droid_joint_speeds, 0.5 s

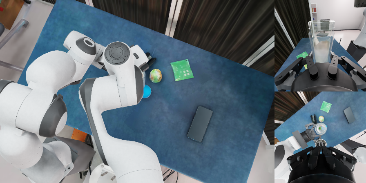R joints 15 -1 27 -113 -1 114 21, 416 126 345, 3 0 -100, -39 -92 -2, 2. L joints -4 14 13 -137 -78 103 105, 471 104 184, 7 -94 -35, -100 -8 0, 59. Camera 218 -64 1473, 16 11 -98, 53 -85 -1

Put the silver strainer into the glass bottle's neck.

[-0.01, 0.00, 0.01, 0.00, 0.01, 0.00, 0.00, 1.00, 0.00, 0.00, 0.00, 0.00, 0.00, 0.00, 0.00, 0.77]
